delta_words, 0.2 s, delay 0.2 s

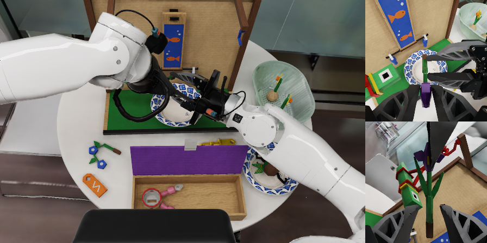R 9 588 494, -86 -4 50, 33 -79 51, 25. L -22 552 464, 28 79 54, 87 4 -50, 12. Camera 847, 5 84 54, 100 -6 0

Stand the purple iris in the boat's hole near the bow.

R left 10 away 5 tipaway 0 close 1 L right 0 tipaway 0 close 12
